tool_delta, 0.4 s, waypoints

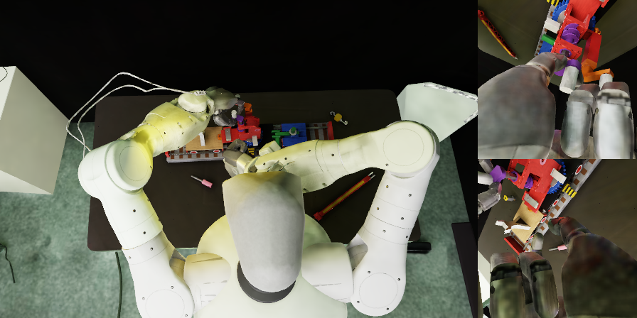R -4 1047 370, 10 75 66, 99 0 -15, 17, tips -30 -83 197, -26 -104 195, -15 -76 99, 4 -80 92, 22 -87 79. L -23 1075 507, 31 94 -11, 33 0 94, 15, tips -31 92 191, -30 115 191, -12 79 97, 5 80 91, 24 86 80. Camera 1301, -1 95 32, 100 1 0

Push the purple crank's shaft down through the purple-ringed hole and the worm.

R500500500500500500503t500499500i500500500m500500500r500500500 L502500507500500500485t500500500m500500500
